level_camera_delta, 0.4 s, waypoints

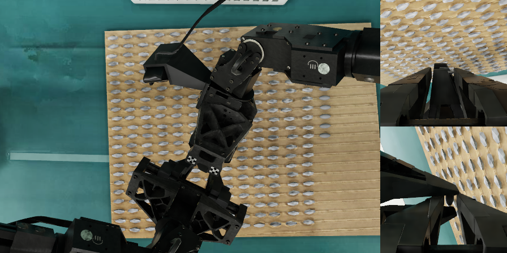R 3 593 -18, -30 71 -64, 31 70 64, 6. L -3 592 -30, 25 84 49, -90 2 43, 17. Camera 686, -3 100 5, 100 3 0

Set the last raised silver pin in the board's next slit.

R499495498500499502496 L498502501501500501513
